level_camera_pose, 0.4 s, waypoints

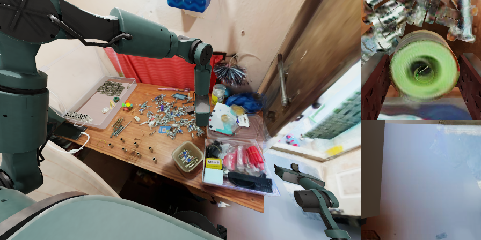R 516 775 183, 21 81 55, 94 -2 -33, 86. L 44 434 312, 0 100 0, 5 0 100, 35. Base. Head 20 55. Camera 467, -8 80 59, 99 10 0
R629694296521581555594498467086 L511608328500600500505500600035 B500500500 E500500

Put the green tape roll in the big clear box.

L506592329501600500505500600000 E499500
